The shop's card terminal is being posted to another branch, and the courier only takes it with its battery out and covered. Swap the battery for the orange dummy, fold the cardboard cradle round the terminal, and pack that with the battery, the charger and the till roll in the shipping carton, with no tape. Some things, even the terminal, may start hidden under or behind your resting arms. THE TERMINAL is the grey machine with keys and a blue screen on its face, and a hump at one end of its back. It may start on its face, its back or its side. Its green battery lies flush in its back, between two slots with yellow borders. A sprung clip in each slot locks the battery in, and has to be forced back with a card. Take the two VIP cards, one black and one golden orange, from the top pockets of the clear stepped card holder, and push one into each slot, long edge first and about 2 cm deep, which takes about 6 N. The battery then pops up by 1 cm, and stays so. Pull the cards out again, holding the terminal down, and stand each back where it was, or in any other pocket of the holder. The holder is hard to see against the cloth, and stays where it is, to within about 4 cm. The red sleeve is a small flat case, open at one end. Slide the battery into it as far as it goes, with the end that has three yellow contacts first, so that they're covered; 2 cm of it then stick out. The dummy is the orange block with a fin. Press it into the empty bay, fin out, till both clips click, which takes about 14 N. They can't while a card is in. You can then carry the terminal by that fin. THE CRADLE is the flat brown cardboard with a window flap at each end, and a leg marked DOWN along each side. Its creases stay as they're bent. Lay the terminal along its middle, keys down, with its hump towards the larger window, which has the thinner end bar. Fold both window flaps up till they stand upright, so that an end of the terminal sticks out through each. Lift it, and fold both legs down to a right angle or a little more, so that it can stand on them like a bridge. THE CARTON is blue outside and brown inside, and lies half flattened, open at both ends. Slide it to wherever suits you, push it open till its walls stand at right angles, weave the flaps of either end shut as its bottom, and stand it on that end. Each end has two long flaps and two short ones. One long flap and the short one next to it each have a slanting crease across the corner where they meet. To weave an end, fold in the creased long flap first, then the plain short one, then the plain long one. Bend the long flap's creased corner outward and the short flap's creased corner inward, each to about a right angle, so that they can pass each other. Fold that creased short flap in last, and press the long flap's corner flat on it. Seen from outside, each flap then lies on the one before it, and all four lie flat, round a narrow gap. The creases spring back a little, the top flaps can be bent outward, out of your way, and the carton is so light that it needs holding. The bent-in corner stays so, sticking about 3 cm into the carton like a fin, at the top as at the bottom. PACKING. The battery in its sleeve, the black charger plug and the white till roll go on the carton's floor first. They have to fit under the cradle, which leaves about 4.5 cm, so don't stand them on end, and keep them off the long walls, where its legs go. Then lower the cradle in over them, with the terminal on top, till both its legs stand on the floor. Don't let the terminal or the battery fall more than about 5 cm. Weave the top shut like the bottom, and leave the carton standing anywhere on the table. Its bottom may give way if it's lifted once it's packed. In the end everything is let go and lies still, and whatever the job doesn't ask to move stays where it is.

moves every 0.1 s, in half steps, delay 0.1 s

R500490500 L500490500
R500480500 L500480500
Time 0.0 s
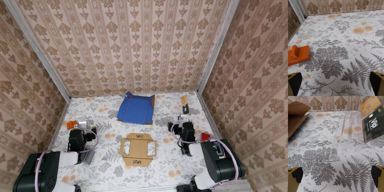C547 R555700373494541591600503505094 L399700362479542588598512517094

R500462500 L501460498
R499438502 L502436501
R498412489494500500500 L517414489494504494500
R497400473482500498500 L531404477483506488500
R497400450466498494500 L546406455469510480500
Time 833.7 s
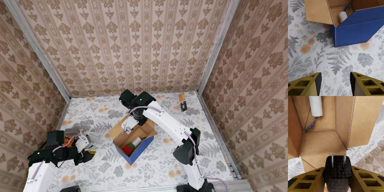C547 R490661354494594533427473563030 L431676318558570541558499418040

R496502505
R496502505
R497502503
R497502503
R497502503
R497502503
R497502503
R497502503
R497502503
R497520503499500497500
R497540503494500494500
R497564501489500488500
R500580500486500485500
R500590500485500484500
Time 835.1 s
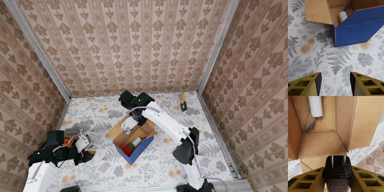C547 R490665355496595532427476564030 L431676318558570541558499418040

R500590500485500484500
R500584500488500487500
R502580501489500490500
R504576501492500493500
R503572503493500495500
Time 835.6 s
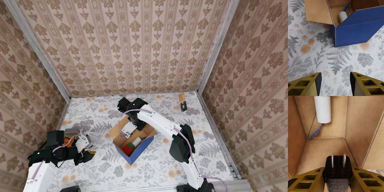C547 R489680355504597525425486565030 L431676318558570541558499418040

R504570506
R506568508
R506568508
R506566508
R507564509
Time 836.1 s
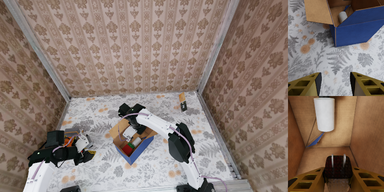C547 R489692355506597524425489565030 L431676318558570541558499418040

R509566512
R512560513
R514552514
R516544514
R519540513
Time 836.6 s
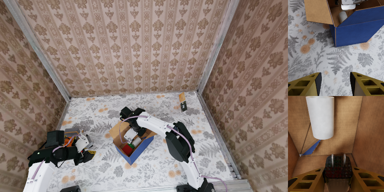C547 R490700357505597525425487564030 L431676318558570541558499418040

R521538512
R521540507494502498500
R520540505494500498500
R517538500492500497500
R515534499492500497500
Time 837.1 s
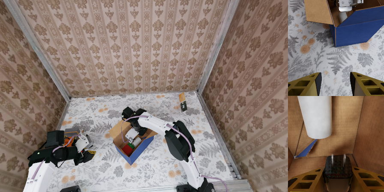C547 R491704359504596526425486564030 L431676318558570541558499418040

R515534499492502497500
R517536495492502497500
R517536495492502497500
R517538493492502497500
R517536495492502497500
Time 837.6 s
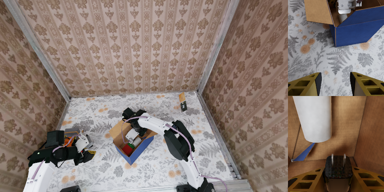C547 R491706360504596526425486564030 L431676318558570541558499418040

R517536495492502497500
R517536495492502497500
R517536495492502497500
R517536495491502497500
R517536495491502497500
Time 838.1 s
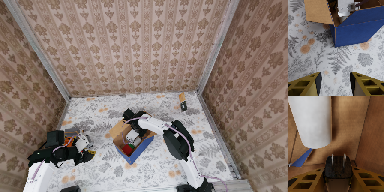C547 R491709360504596527425485564030 L431676318558570541558499418040

R517538493491502497500
R517536493492502497500
R517536493492500497500
R517532493492500497500
R517526493492502497500
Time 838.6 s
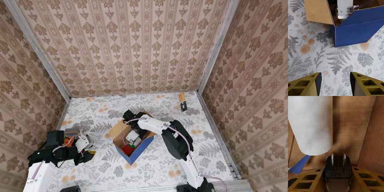C547 R491712360504596526425486564030 L431676318558570541558499418040

R517524493492502497500
R518522492491502497500
R518522492491502497500
R518522492491502497500
R517522493492502497500
R517522493492502497500
R517522493492502497500
R518522492491502497500
R518522492491502497500
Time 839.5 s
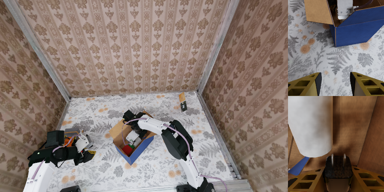C547 R491712360504596526425485564030 L431676318558570541558499418040

R515520493492502497500
R513516492492500497500
R512516491492500497500
R512514491492500497500
R512514491492500497500
R512514491492500497500
R512514491494500498500
R512514491492500497500
R511514493494500498500
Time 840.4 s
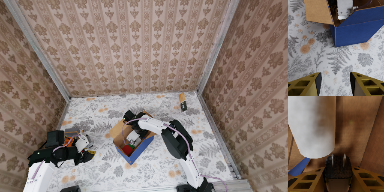C547 R492713360505597526425486564030 L431676318558570541558499418040

R508510494
R506508494
R506508494
R506508494
R506508494
R506508494
R506508494
R506508494
R506506496
R503504497
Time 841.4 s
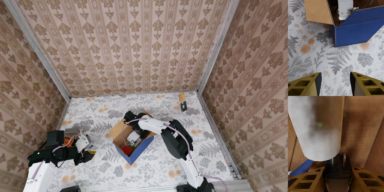C547 R493714360506597525425488565030 L431676318558570541558499418040

hold
hold
hold
hold
hold
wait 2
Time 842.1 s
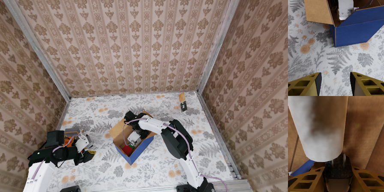C547 R493715360506597524425488565030 L431676318558570541558499418040

hold
hold
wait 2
R500500500500500500514
R500500500500500500513
R500500500500500500509
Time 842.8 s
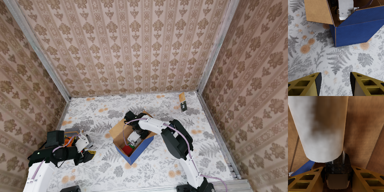C547 R493715359505597524425488565038 L431676318558570541558499418040

hold
hold
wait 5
R500490500 L488502504497492501522
R500482500 L476506508493486502522
R500474500 L453508517488472504511
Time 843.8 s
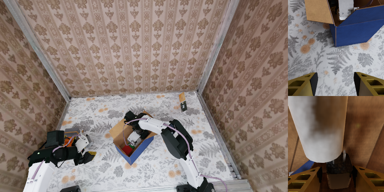C547 R493715359505597524425488565042 L431676318558570541558499419050

R500464500 L434510525485462507500
R500456500 L422510529481456510500
R500450500 L416508532483454513500
R496444499 L415506531483454513500
R497442497 L413506530484452515500
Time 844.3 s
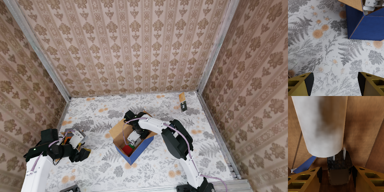C547 R493713359506597523425490565042 L419679323546577544575492435061

R489426490 L410504532484450515500
R481412481 L409504534484450515500
R482396479 L406502537486450516500
R483388475 L403500540487450519500
R488378474 L400500543489448519500
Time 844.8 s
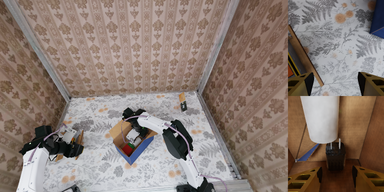C547 R492706359507597522424491565042 L405682326530586542591488460061

R492368474 L397500544489448519500
R496364475505504504500 L395500543489446519500
R501364473505504504500 L395498543490446522500
R506364472508504507500 L404498538493452521500
R508366473511502510500 L413498535495458520500
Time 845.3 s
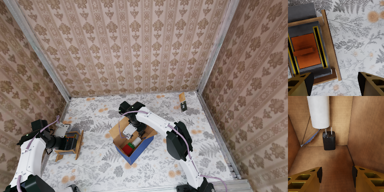C547 R489690358505597523424488564042 L391685331514592536599490488061

R509376474513502511500 L423498530496462518500
R509392476511502510500 L437496527498472516500
R505402479513502511500 L451498523503480516500
R505410479513502511500 L462500518505486515500
R505414480513502511500 L466500518506490513500
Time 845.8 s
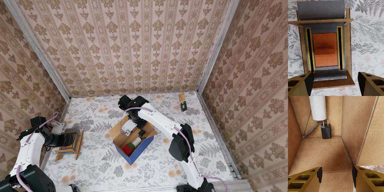C547 R489677358501596527425483564042 L383687334505595532600494503061

R504412482515502512500 L471504515505490510500
R503416484515502512500 L474508512503492510500
R505422485513502511500 L475510510503492510500
R503424484513502511500 L476510508503494510500
R503426484513502511500 L478510507501494509500
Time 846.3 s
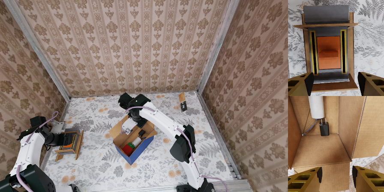C547 R489671357498596529425479563042 L382687335503594533600495505061

R503426484513502511500 L478508507501494509500
R504428482513502511500 L479508505501494509500
R503432484511502510500 L479508505502494507500
R504436482512502508500 L481508506502494507500
R503440484512504508500 L481508506502494507500
